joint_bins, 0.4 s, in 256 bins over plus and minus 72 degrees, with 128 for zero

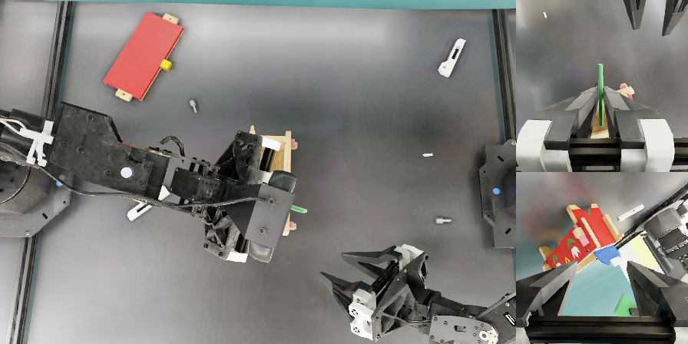R joints 45 2 39 -72 52 -24, -146 -99 126, 31 75 -58, -58 64 51, 49. L joints -12 -2 17 15 35 0, -65 -6 211, 2 -66 -75, -93 26 -25, 3. Camera -173 14 812, 25 2 -97, 3 -100 -1

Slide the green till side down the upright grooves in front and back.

128 128 128 128 128 128 212 136 134 133 114 130 116 0
